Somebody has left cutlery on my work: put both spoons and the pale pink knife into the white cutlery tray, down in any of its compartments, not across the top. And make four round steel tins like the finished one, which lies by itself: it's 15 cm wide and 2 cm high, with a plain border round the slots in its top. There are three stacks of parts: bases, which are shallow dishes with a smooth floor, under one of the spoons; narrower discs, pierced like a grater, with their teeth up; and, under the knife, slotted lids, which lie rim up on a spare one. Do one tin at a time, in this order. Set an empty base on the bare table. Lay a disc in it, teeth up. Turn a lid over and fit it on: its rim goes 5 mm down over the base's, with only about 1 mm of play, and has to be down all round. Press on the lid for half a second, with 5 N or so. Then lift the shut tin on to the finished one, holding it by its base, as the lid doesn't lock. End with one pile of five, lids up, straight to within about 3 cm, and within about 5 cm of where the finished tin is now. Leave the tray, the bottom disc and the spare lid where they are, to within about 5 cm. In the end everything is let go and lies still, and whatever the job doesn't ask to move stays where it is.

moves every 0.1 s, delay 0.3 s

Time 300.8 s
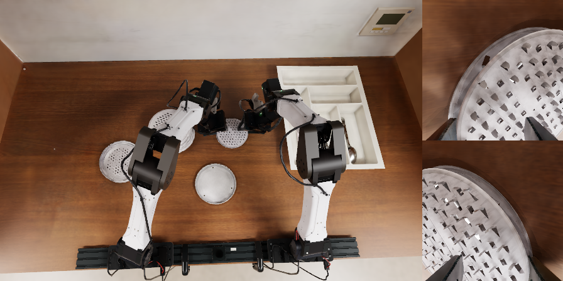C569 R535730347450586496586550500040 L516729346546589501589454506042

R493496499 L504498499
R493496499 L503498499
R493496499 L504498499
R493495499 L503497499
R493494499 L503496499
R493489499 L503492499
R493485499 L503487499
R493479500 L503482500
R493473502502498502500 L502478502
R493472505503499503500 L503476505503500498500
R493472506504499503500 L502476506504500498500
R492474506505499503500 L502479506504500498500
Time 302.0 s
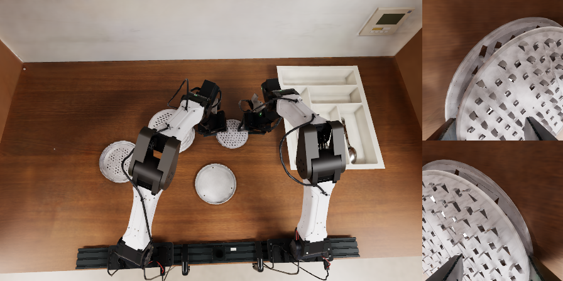C569 R535729346451587493587549499040 L516728344545589497589455507042

R492475506505499503500 L502480506504500498500
R493476506505499503500 L502480506504500498500
R492477506505499503500 L502481506504500498500
R492477506505499503500 L502482506504500498500
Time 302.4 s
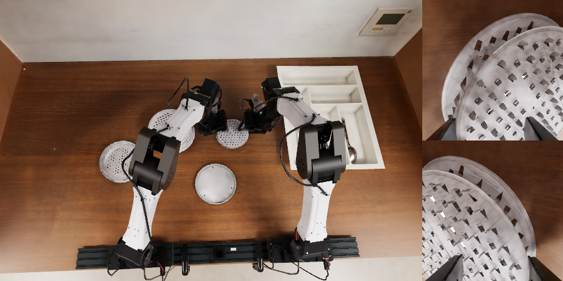C569 R535728346451587493587549499040 L516726344545589497589456507042

R493478505504499503500 L502482506504500498500
R492479505504499503500 L501484505504500498500
R492484503503499504500 L501486503503500498500
R492489501502499504500 L500487502503500498500
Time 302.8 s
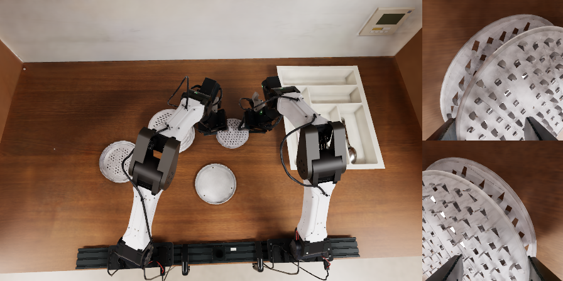C569 R535726346452587494588548500040 L517725345545589498589455507042

R492492500501499504500 L500489502
R492493499500499504500 L500490502
R492494499500499504500 L500491502
R492495499500499504500 L500492501
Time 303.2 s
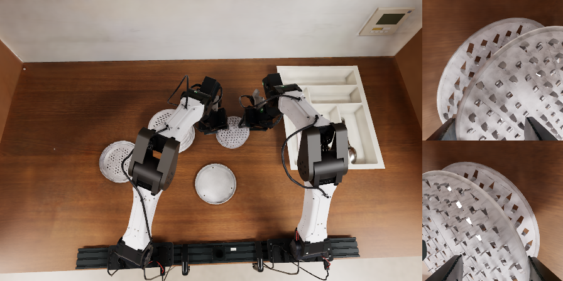C569 R535723347452588496588548501041 L517724345545589498589455506042

R493496499500499504500 L500492501
R493494498500499504500 L500490501
R493492497500499504500 L500486502
R491487493500499504500 L499481500
R490483489500499504500 L499476498
R487484481500499504500 L496476490
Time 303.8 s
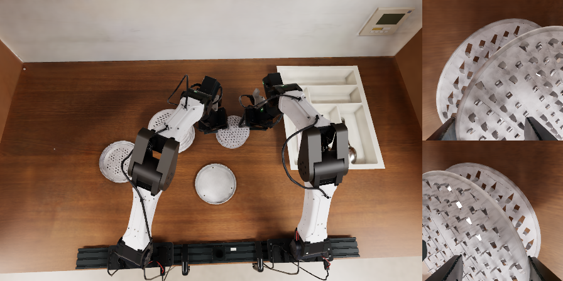C569 R535723347452588496588548501041 L517724345545589499589455506042

R485488472498499503500 L493479481
R481495462497499503500 L490486470
R480501458496499503500 L488492465
R481503456495499503500 L489495464
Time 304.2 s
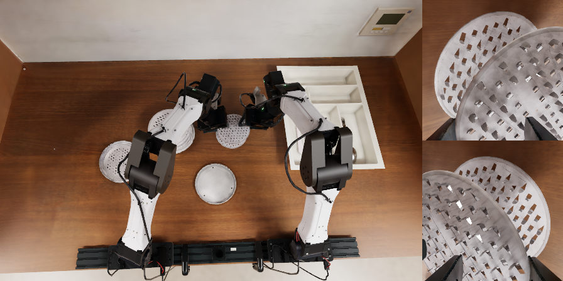C569 R534716344451587499587549502041 L515717343546589500589454506043

R482504457495500503500 L490497464
R482504457496500503500 L491498463
R482505456496500503500 L491499460
R483505457496500503500 L491500461
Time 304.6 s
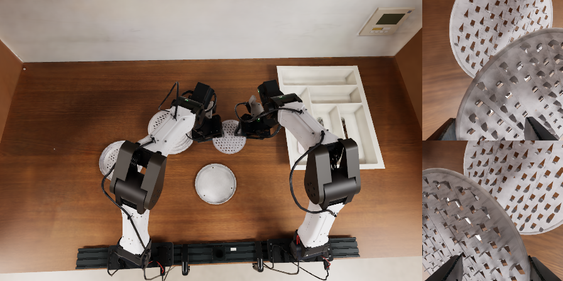C569 R529715333452587499587548504041 L510715332546589501589454506043

R484506458496500503500 L492501462
R484507459495500503500 L492502462
R484508459495500503500 L493502462
R488507470496501503500 L496502473
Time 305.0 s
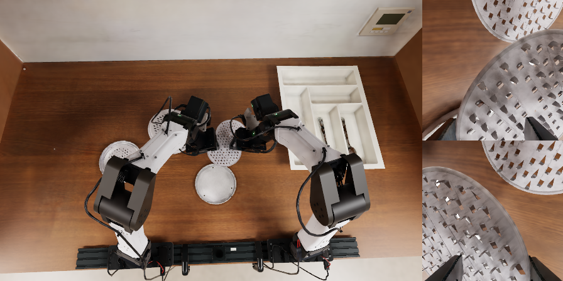C569 R524715321451587499587549504041 L506714320545589501589455505043

R490507474496501502500 L498502477
R491508477496501502500 L499504479
R490509476496500502500 L498504477
R492508481496500503500 L500503482
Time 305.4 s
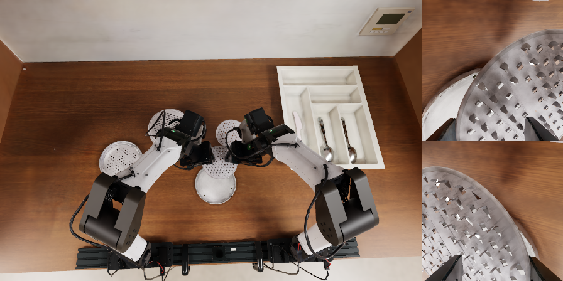C569 R521715312451587499587549504041 L503715311544590501589456505043

R493509485497500503500 L501503485
R494510487497500503500 L502504487499500497500
R494511486497500502500 L502505487499500497500
R495510487497500502500 L503505488499500497500
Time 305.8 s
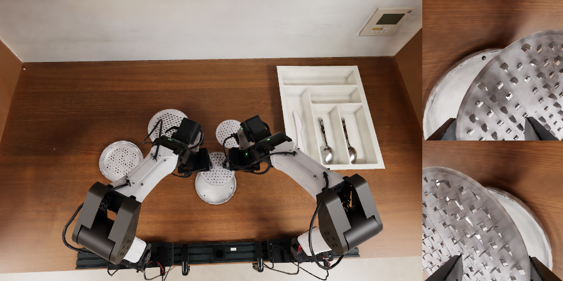C569 R519716307451587498587549503041 L501716306544590501590456505043

R495509488497500502500 L503503489499500496500
R496509490497500503500 L504504490499501496500
R496510491497500503500 L504504491499501496500
R497509492497500502500 L504503492499501496500
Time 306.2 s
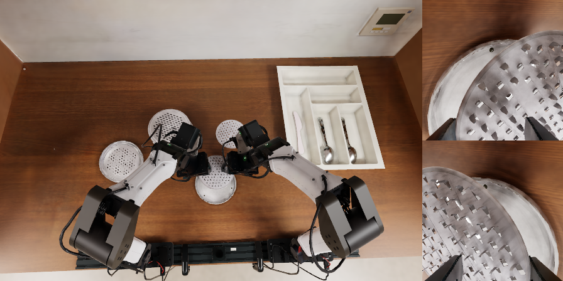C569 R518718304452588498587548503041 L500718304543590501590457506043

R497507493497500502500 L505502493499501496500
R497506494498500502500 L505500494499501496500
R497506494498500503500 L505500494499501496500
R497506494498499503500 L505500494499501496500
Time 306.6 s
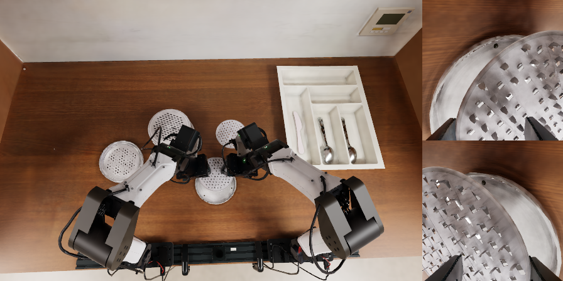C569 R518719303452587498587548503041 L500719303543590502590457506043

R497505494497499502500 L505500494499501496500
R497505494497499502500 L505500494499501496500
R497505495498499502500 L505500494499501496500
R497507494498499502500 L506501493499501496500
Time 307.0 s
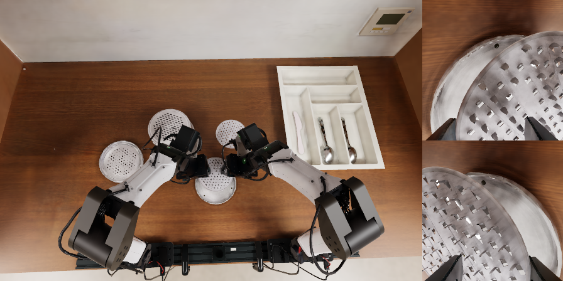C569 R518719303451587498587549502041 L499719303543590502590457506043

R498509493497499502500 L506503493499501496500
R498513492497499502500 L506507490498501496500
R498516491497499503500 L506510489498501496500
R498519489497499503500 L506512487498500496500
R498519489497499502500 L506513486497500497500
R498517489496499502500 L506511487497501497500
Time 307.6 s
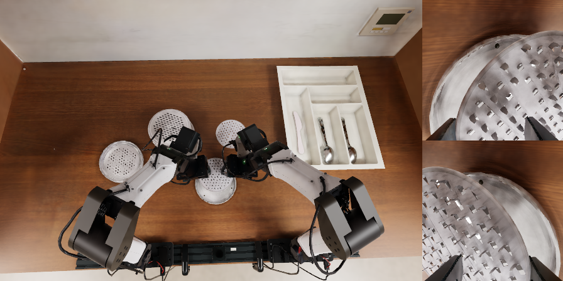C569 R518720303451587499587549503041 L500720302544590503590456505043

R498516491496499502500 L505510489497501497500
R498516491496499502500 L505510489497501496500
R498518490496499502500 L505512488497501497500
R498517490495499502500 L505510488496501497500
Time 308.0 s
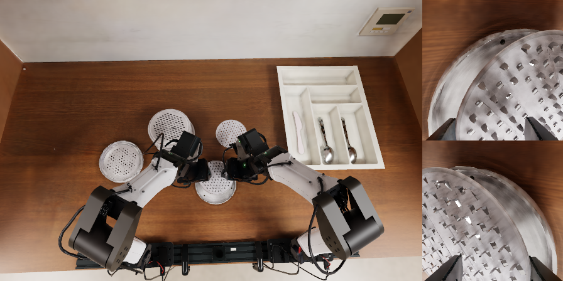C569 R518723302451587499587549503041 L500723301544590503590456505043

R498516491495499502500 L505510488496501497500
R498516491495500502500 L506509489496501497500
R499515491495500502500 L506509489496501497500
R499513491495500501500 L506507490496501496500
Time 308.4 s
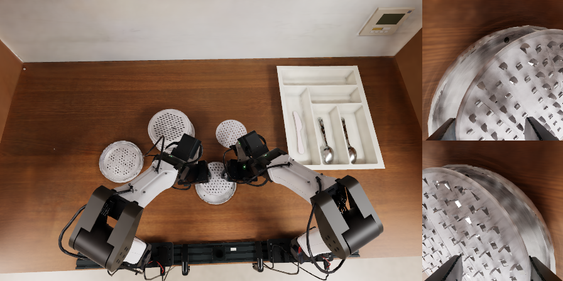C569 R518725301451587500587549504041 L500724300543590504590456505043

R499512492495500501500 L506506490496501496500
R499512493495500501500 L506506491496501496500
R499512493495499501500 L506506491496501496500
R498512493496499501500 L506506491496501496500
